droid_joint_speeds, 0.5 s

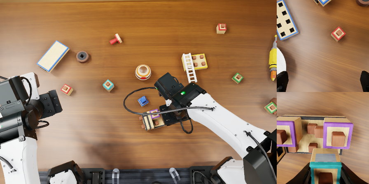R joints 35 89 56 -55 -1 20, 205 -92 71, 0 3 -100, 27 -96 -3, 31. L joints 21 58 55 -57 1 3, 234 329 195, 48 14 -87, 28 -96 0, 85. Camera 33 30 903, 31 0 -95, -2 -100 0

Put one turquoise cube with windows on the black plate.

[-0.06, 0.01, -0.02, 0.03, 0.03, -0.04, 0.79, 0.00, 0.00, 0.00, 0.00, 0.00, 0.00, 0.11]
